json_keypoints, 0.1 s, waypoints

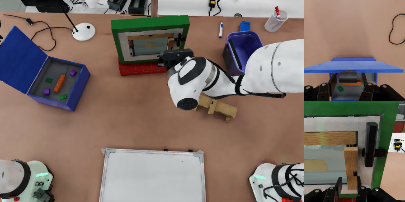R 540 -79 201, 91 10 -41, 11 -99 0, 32. L 484 613 331, -2 0 -100, 97 -25 -2, 50. Camera 0 2 927, 38 0 -93, 1 -100 1
{"right": {"points": [431.1, -91.0, 250.2, 536.9, -52.7, 200.9, 542.9, -104.7, 201.2]}, "left": {"points": [486.0, 613.5, 451.2, 517.7, 604.7, 330.6, 449.4, 622.1, 331.9]}}

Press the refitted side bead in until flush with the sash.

{"right": {"points": [426.2, -95.0, 254.2, 532.1, -56.5, 205.2, 538.0, -108.9, 205.3]}, "left": {"points": [484.1, 613.8, 447.0, 518.5, 604.9, 327.2, 450.5, 622.0, 326.9]}}
